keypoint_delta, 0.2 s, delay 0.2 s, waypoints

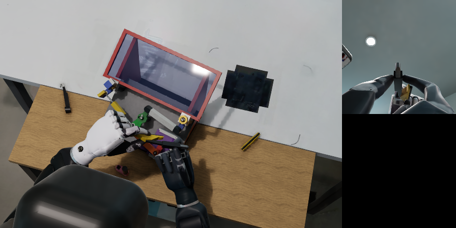R 11 1042 395, -22 -95 24, -5 26 97, 11, tips 1 93 167, 1 129 179, -12 97 120, -32 101 120, -51 103 119. L -54 1029 410, 94 30 18, 25 -94 24, 15, tips -13 111 155, -13 154 160, 5 116 106, 20 117 104, 41 119 105. Camera 1315, 0 91 41, 100 0 0

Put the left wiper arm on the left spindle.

R501500500500503511501497490t500500500i500500500 L500501500496514496504486503t500502499i500498499m500500500
